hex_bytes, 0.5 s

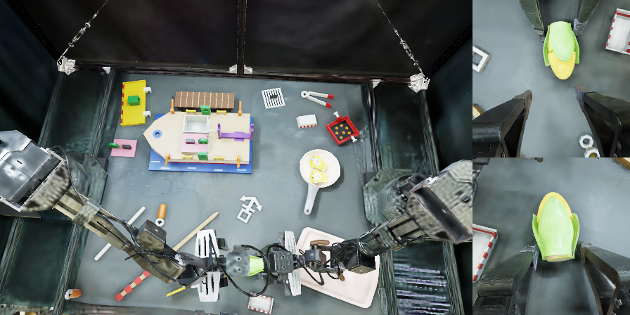R 64 882 24, -81 58 -4, -6 -1 100, 42. L -22 828 30, 46 89 8, 7 5 -100, 48. Camera 899, 0 94 35, 100 0 0

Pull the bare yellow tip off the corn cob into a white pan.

80080080080080080095C7ED86283F7EF80D808385
